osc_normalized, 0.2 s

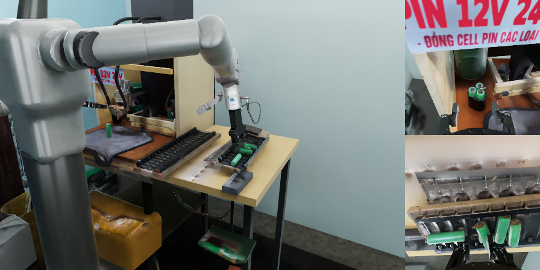R 498 -338 55, 2 -19 -98, 99 16 -1, 27. L 364 324 107, 94 7 -34, 7 -100 0, 56. Camera -418 -939 515, 71 60 -36, 65 -76 0

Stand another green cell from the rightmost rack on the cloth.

[0.040, 0.033, 0.020, -0.004, -0.002, 0.001, 0.22, 0.000, 0.000, 0.000, 0.000, 0.000, 0.000, -0.60]
